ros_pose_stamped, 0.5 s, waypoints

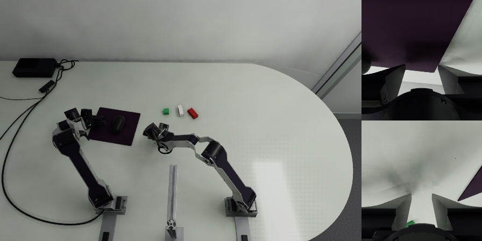R 363 113 18, 61 27 -75, 7 92 38, 32. L 464 447 15, 74 -19 -65, 15 98 -11, 59. Camera -163 -13 1029, 52 0 -85, 2 -100 1
right_pose: {position: {x: 0.3631, y: 0.1134, z: 0.0183}, orientation: {x: 0.096, y: 0.930, z: 0.175, w: 0.308}}
right_gripper: {position: 0.0316}
left_pose: {position: {x: 0.4643, y: 0.4471, z: 0.0148}, orientation: {x: 0.047, y: 0.906, z: -0.083, w: 0.413}}
left_gripper: {position: 0.0587}

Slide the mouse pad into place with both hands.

right_pose: {position: {x: 0.3689, y: 0.1133, z: 0.0134}, orientation: {x: 0.100, y: 0.931, z: 0.170, w: 0.307}}
right_gripper: {position: 0.0306}
left_pose: {position: {x: 0.4524, y: 0.4248, z: 0.0118}, orientation: {x: 0.041, y: 0.910, z: -0.090, w: 0.403}}
left_gripper: {position: 0.0584}
